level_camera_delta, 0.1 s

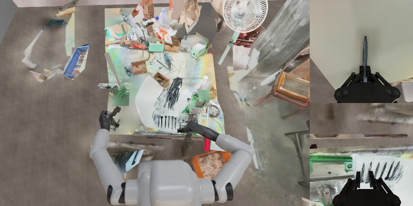R 188 1309 344, -22 97 13, -97 -22 -5, 18. L -359 1400 419, 2 100 3, 94 -1 -33, 5. Camera 1408, -1 91 42, 100 1 0

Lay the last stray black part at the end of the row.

R500500500500500500501 L515479497502513498495
